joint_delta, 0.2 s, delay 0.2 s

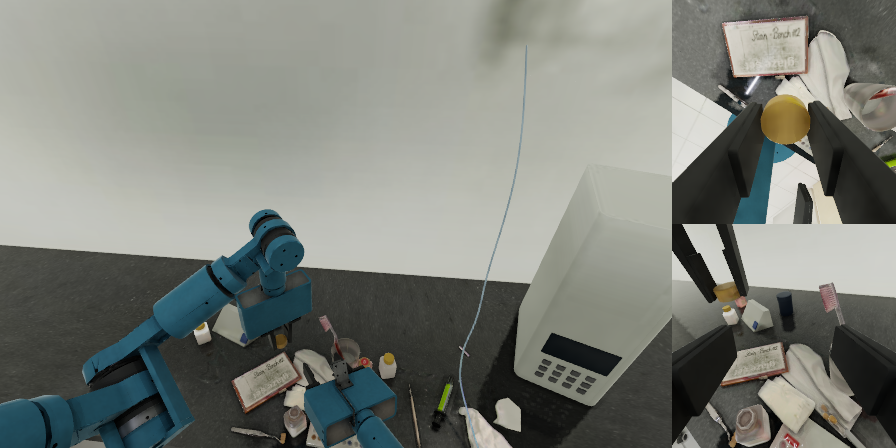R joints 112 -90 10 95 -42 -61 -102, 441 7 189, 85 43 -31, 40 -90 -15, 64. L joints -134 -108 142 -79 -28 118 -94, 497 98 206, 0 1 -100, 51 -86 -1, 28. Torso joints 288. Base. Camera 51 1 802, 83 -4 -55, -4 -100 1

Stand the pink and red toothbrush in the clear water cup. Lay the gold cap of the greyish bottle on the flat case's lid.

R499501500500500500499501 L545543504504521429463494 B500500498
